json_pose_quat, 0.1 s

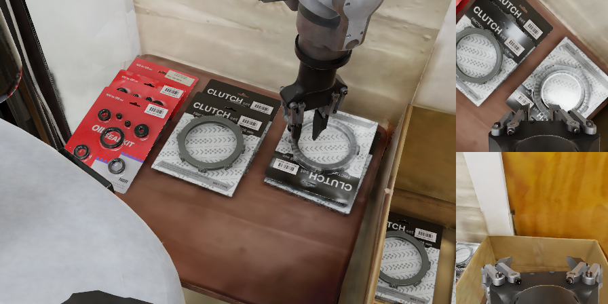R 417 -441 323, 76 32 -57, 39 -92 0, 90. L 467 -16 74, -1 0 -100, 86 -50 -1, 31. Camera -19 -247 731, 48 37 -80, 62 -79 0
{"right": {"position": [0.417, -0.441, 0.323], "rotation": [0.095, -0.868, -0.177, -0.454], "gripper": 0.090}, "left": {"position": [0.467, -0.016, 0.074], "rotation": [0.001, -0.867, -0.498, 0.004], "gripper": 0.031}}

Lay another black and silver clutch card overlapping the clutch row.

{"left": {"position": [0.473, -0.008, 0.052], "rotation": [-0.002, -0.863, -0.505, 0.000]}}
